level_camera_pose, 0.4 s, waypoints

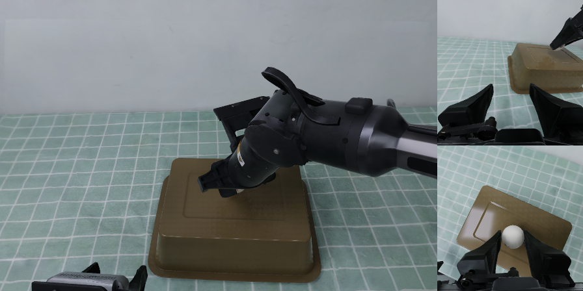R 20 415 310, -18 92 35, 92 2 40, 39. L -155 451 171, 17 44 88, 98 -13 -12, 69. Camera 547, -1 73 68, 100 2 0
R505604327482592535592502540039 L461613293517544588598487488069

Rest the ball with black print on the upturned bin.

R504607328485593534592500540036 L461613293517544588598487488070
